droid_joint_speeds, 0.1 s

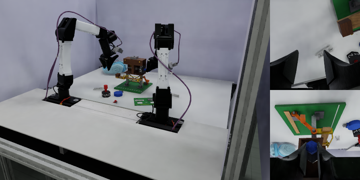R joints 21 117 105 -72 -13 114, 373 -80 133, 0 25 -97, -100 2 0, 20. L joints -16 96 81 -55 1 10, 336 213 127, 31 -11 -94, -42 -91 -4, 52. Camera -878 -591 513, 84 41 -36, 44 -90 0

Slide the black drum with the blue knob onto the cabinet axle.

[-0.01, 0.00, 0.00, -0.02, 0.00, -0.01, 0.96, 0.00, 0.00, 0.00, 0.00, 0.00, 0.00, 0.45]
